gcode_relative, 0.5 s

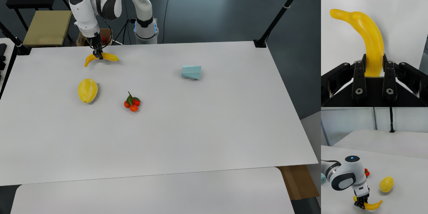R 408 -212 59, 0 0 -100, -99 -12 0, 34. Camera 1104 154 856, -43 0 -90, -5 100 2

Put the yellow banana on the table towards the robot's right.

G91 G1 X45.3 Y46.0 Z0.9 A0.0 B-0.1 C-10.7 S0.0
